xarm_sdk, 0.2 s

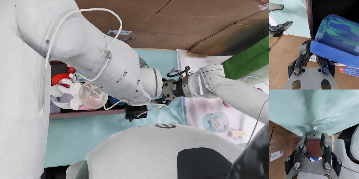R 255 -217 88, -4 54 -84, -100 -8 0, 45. L 303 -99 166, 26 -23 -94, -2 97 -24, 3. Camera 127 209 972, 15 -38 -91, -7 -92 37
right.set_servo_cartesian([255.1, -216.8, 88.0, -179.9, 32.8, -85.6])
right.set_gripper_position(316)
left.set_servo_cartesian([303.5, -99.4, 166.0, -165.6, 14.1, -175.1])
left.set_gripper_position(19)

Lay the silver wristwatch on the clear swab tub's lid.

right.set_servo_cartesian([250.5, -193.1, 62.8, -180.3, 34.4, -86.2])
right.set_gripper_position(323)
left.set_servo_cartesian([303.5, -99.4, 166.0, -165.5, 14.0, -175.1])
left.set_gripper_position(0)
